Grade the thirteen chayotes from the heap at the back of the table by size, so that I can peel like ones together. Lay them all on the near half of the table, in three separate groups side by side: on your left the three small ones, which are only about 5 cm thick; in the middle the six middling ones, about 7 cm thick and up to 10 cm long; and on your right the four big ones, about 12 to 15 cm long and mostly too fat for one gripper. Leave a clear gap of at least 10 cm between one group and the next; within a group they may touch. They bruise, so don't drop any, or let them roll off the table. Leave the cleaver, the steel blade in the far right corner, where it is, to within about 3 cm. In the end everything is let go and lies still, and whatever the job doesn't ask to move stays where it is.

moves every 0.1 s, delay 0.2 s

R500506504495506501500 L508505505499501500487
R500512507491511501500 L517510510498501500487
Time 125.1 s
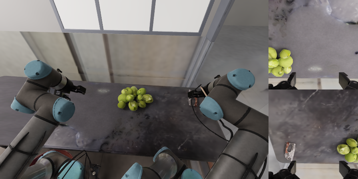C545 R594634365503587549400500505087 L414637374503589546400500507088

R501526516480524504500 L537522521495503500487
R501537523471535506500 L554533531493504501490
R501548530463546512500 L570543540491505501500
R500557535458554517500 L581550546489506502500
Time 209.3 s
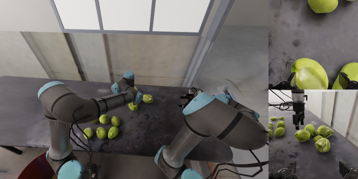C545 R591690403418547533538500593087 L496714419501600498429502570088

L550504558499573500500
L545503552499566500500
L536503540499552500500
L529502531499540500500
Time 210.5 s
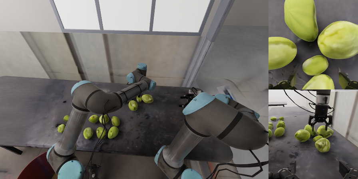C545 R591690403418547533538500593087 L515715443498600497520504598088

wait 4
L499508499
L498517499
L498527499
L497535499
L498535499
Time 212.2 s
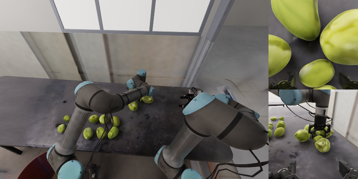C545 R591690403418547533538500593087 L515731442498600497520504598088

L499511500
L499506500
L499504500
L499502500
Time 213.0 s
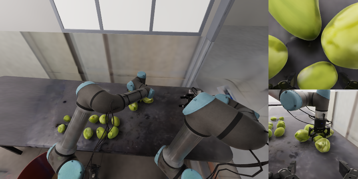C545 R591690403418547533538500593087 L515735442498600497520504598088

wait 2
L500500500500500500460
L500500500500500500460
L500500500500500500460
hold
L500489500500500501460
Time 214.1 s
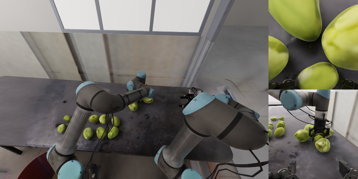C545 R591690403418547533538500593087 L514733442497600496520504598077

L471425490
L450437483501497500490
L433451477501494500490
L415470470501491500490
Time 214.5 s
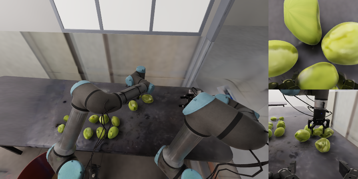C545 R591690403418547533538500593087 L510717441498600496520504598077

L402484465501490500490
L393493462501489499490
L388499460501489499490
L386502459501490499490
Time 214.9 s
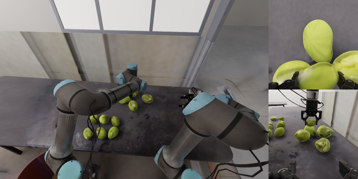C545 R591690403418547533538500593087 L489710433498600497513504599077

L385504459501490499490
L385504459501490500490
L385505458501490500490
L385505458501490500490
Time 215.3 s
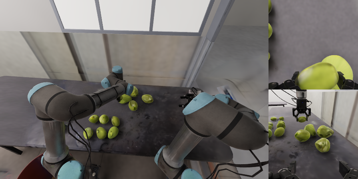C545 R591690403418547533538500593087 L458711422499600497503503600077

L384505458501490500490
L384505458501490500490
L384505459501490499490
L384505459501490499490
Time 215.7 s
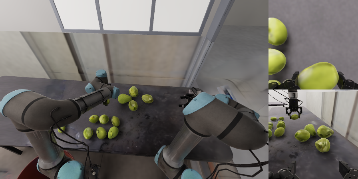C545 R591690403418547533538500593087 L434712413499600497496503600077

L385505459501490499490
L385505458501490500490
L385505458501490500490
L385505458502490500490
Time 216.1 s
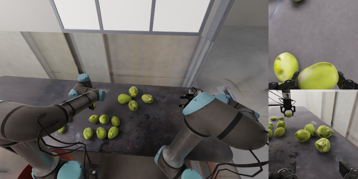C545 R591690403418547533538500593087 L406714403500600498488502599077

L384505458502489500490
L384504458502489500490
L384504458501489500490
L386504459501490500490
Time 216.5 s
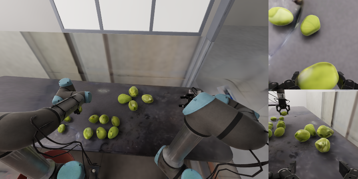C545 R591690403418547533538500593087 L378715393500600499479501598077

L387505459501490500490
L400512465501491500490
L412520469501493500490
L438528478501495500490
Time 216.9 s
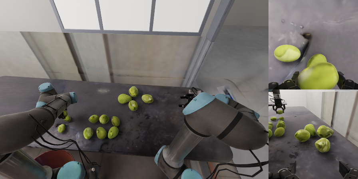C545 R591690403418547533538500593087 L351716382500600499471501596077

L461534486500497500490
L478534493
L490532496
L495529498
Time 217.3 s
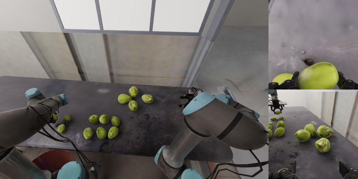C545 R591690403418547533538500593087 L337723377500600500467500594077

L498527499
L499525499
L499524500
L500517500
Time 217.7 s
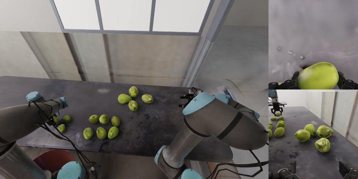C545 R591690403418547533538500593087 L336730377500600500467501594077

L500512500
L500507500
L500503500
hold
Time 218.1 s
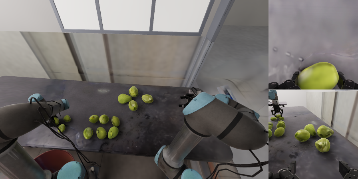C545 R591690403418547533538500593087 L336734377500600500467501594077

hold
hold
R491503503499498499462 L500500500500500500514
R483505505498495497462 L500499500500500500511
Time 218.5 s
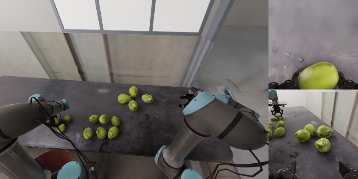C545 R591690403418547533538500593087 L336734377500600500467501594077

R462512512497489492462 L500499500500500500511
R444517518496484488490 L500498500500500500511
R425523524495479483473 L500487500500500500510
R412527528495476480488 L501477500
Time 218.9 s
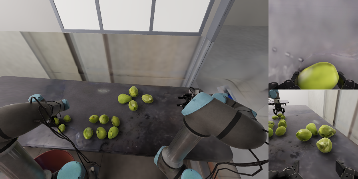C545 R586692404418551528532500595061 L336734377500600500466501594088

R404529530496474478500 L512465503500495501500
R400530531497472477500 L524456506500490502500
R397531532498472477500 L548462511499472504500
R396531533500471477500 L569470516497456506500
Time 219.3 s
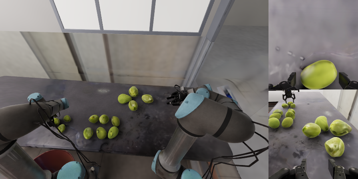C545 R564698410424565509512500599049 L338729377500600499465501594088

R397531533501472477500 L590479519495443507500
R399530533503472477500 L604485521493434508500
R409527530503475479500 L613488522492430508500
R418524527504477482500 L620489523490426507500
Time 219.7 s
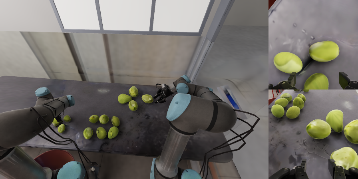C545 R540706418438578492488500599049 L354722381496600496434501575088

R435519521504482486500 L627490524489422506500
R450515516503486489500 L633489526488419505500
R467510510502491493500 L640488527487416503500
R480506506501495495500 L645489528485413501500
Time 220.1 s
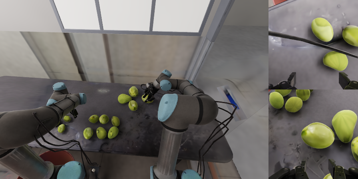C545 R521711424452586485471500596049 L377720386497599487406501534088

R489503504501497498500 L649489529485411499500
R495502502 L653489529484409497500
R498501502 L655488530485407494500
L657488531485406492500
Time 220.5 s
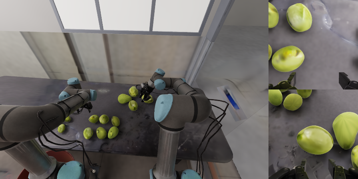C545 R517713425455588484466500594049 L403718392506598480402502479088

L659488531486406490500
L660487533488405488500
L660487533490406486500
L660487532491406484500
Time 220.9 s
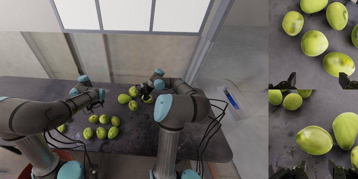C545 R516713425456588484466500594049 L435717400524595483437502423088

L650488530493411484500
L642488527495416484500
L624488523497427485500
L608489519498437486500
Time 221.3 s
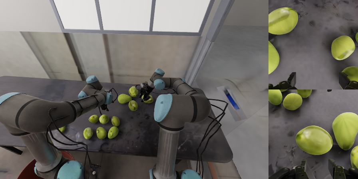C545 R516713425456588484466500594049 L457715406536593495479502402088

L583491513498451488500
L559492508499465490500
L537495504499479493500
L520497502499489496500
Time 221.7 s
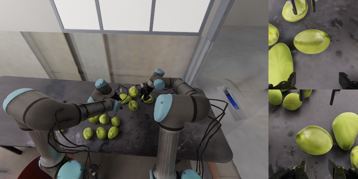C545 R516713425456588484466500594049 L479713411543590512524501403088

L510499500500495498500
L504500500
hold
hold
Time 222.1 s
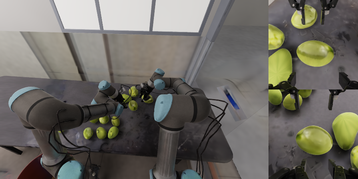C545 R516713425456588484466500594049 L484713411544588516533500406088

hold
hold
hold
R500507500 L499506500500500500463
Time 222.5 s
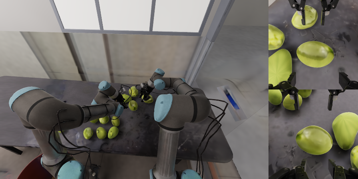C545 R516713425455588484466500594049 L484713411544588516534500406088

R501515501 L499512499500500500462
R501524502 L498519499500500500463
R501533502 L497524499
R499534501 L498527499500500500477
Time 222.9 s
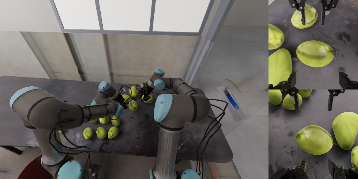C545 R516714425455588484466500594049 L484714411544588516534500406074

R497532500 L499528500500500500492
R494528499 L503527501
R492525498 L506525502
R489524497 L509524503
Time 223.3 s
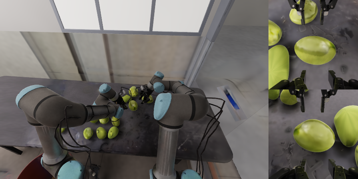C545 R516723425455588484466500594049 L484722411544588516534500406050

R488523496 L511523504
R488522496 L512523504
R488522496 L512522504
R487521496 L513521505
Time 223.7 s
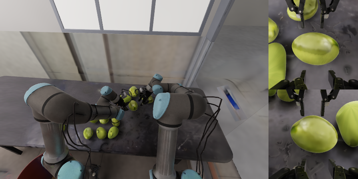C545 R514727425455588484466500594049 L486727411544588516534500406050

R487520496 L514520505
R486517495 L515516506
R485514495 L516513506
R488510496 L512509505
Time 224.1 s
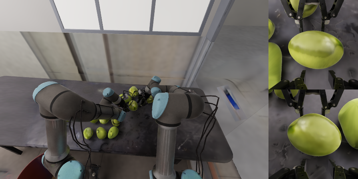C545 R511732424455588484466500594049 L489732412544588516534500406050

R491507497 L509505504
R495504498 L505502503
R497503499 L503501502
R498502500 L502500501
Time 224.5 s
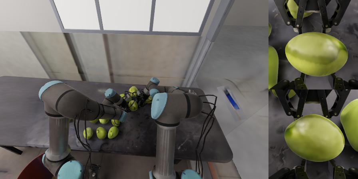C545 R509734423455588484466500594049 L491734413544588516534500406050

hold
hold
hold
hold
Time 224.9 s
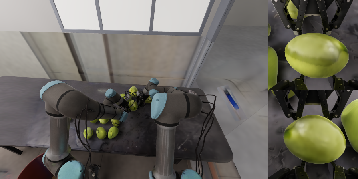C545 R508734423456588484466500594049 L492734413544588516534500406050

hold
R501499501
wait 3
R500499499 L500500501
R499500499 L501500501
R498500498 L502500502
R497500498 L503500502
R496500498 L503500502
R495499497 L504500501
R495499497 L504500501
R495499497 L504500502
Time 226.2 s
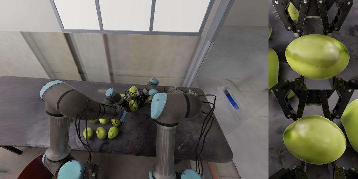C545 R508734423456588484466500594049 L492734414544588516534500406050

R494499496 L504500502
R500500500 L500500500
hold
R501500501 L499500499
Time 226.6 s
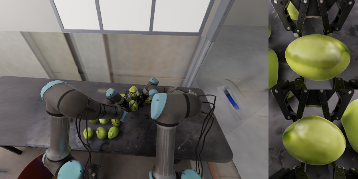C545 R508734423456588484466500594049 L493735414544588516534500406051

R502500501 L498500499
R502501502 L497500498
R502501502 L498500498
R499501500 L500500499
R497500499 L502498501
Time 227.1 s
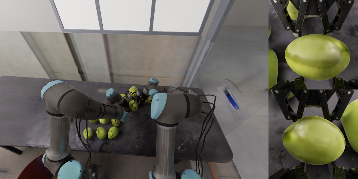C545 R508734423456588484466500594049 L492735414544588516534500406050

R496494498 L502492501
R497488498 L502486501
R497481499 L502480501
R498475499 L501475501
R498479500 L502478501
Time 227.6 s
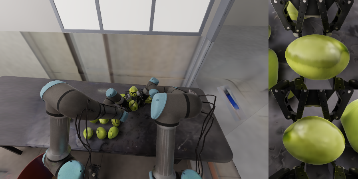C545 R508733423456588484466500594049 L492733414544588516534500406050

R498485500 L502484500
R497490500 L502489500
R497494500 L502493500
R497496500 L502496500
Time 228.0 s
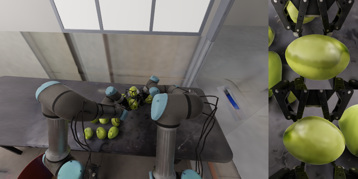C545 R508729423456588484466500594049 L492729414544588516534500406050

R497497499 L502497500
R497498499 L502497500
R497498499 L501498500
R497498499 L501498500
R498499499 L502498500
R503499493500501500500 L508498495
R508499486500502500500 L514497490500502500500
R521499473500504500500 L527497477500504500500
R532499461500506500500 L537497466500507500500
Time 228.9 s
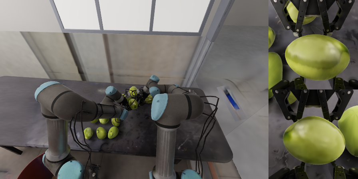C545 R509728422456588484467500594049 L494729413544589516534500406050

R545498447500508500500 L550496454500509500500
R554498437500510500500 L559496445500510499500
R561498430500511500500 L565496439501511499500
R564498427500512501500 L568496435501512499500
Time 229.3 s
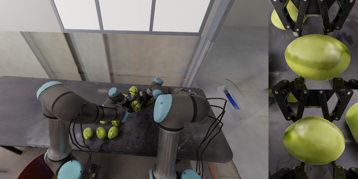C545 R518728413455588487472500596049 L502729405544589513529500404050

R566499425500512501500 L570495433501512499500
R566499424500512501500 L570495432500513499500
R566499423500512501500 L570496432500513499500
R566499423500512500500 L571496431500513499500
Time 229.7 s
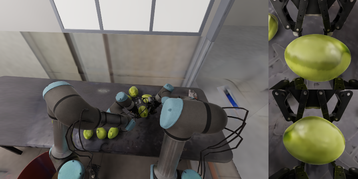C545 R535727396454588491481500598049 L518728390545589509519500402050

R566499423500512500500 L571496431500513499500
R566500423500512500500 L571496431500512499500
R566500423500512500500 L571496432500512499500
R565500424500512500500 L570496432500512499500
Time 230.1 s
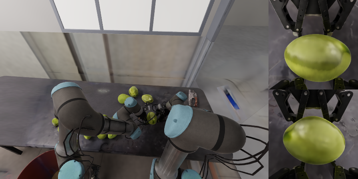C545 R552726379454588496491500600049 L535728374546589504509500400050

R560500429500511501500 L565497437500511500500
R555500434500510501500 L561497442501510500500
R543506448500508501500 L548503454500508500500
R532511459500506501500 L537509464500506500500
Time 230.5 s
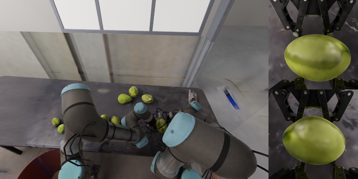C545 R569726362454589501501499600049 L552727359546589499499500400050

R519516473500504501500 L525514477500504499500
R510520484 L516517486
R503520491 L509518493
R500521495 L506518496
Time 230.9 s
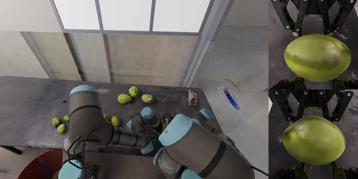C545 R577729353453588504506499600049 L560730351546589497494500400050

R498516497 L504513498
R497511497 L503509499
R496507498 L502504499
R496504498 L502501499
